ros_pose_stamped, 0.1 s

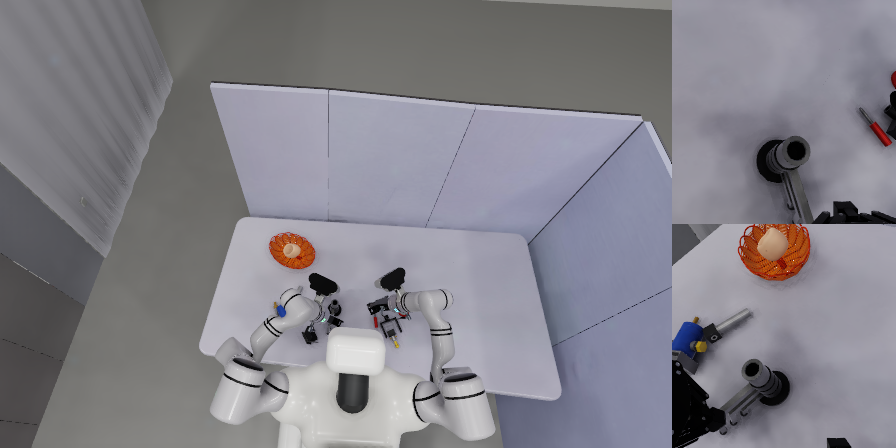R 334 -69 90, 20 49 -85, 64 -72 -26, 0. L 279 41 80, 16 -34 -93, -47 -85 23, 0. Camera -119 42 1399, 50 1 -86, 6 -100 2
right_pose: {position: {x: 0.3342, y: -0.0692, z: 0.0901}, orientation: {x: -0.911, y: -0.310, z: -0.182, w: 0.205}}
right_gripper: {position: 0.0000}
left_pose: {position: {x: 0.2785, y: 0.0411, z: 0.0798}, orientation: {x: 0.954, y: -0.229, z: 0.120, w: 0.149}}
left_gripper: {position: 0.0000}

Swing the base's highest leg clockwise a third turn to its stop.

right_pose: {position: {x: 0.3266, y: -0.0576, z: 0.0899}, orientation: {x: -0.927, y: -0.285, z: -0.156, w: 0.185}}
left_pose: {position: {x: 0.2800, y: 0.0428, z: 0.0800}, orientation: {x: 0.953, y: -0.234, z: 0.122, w: 0.147}}
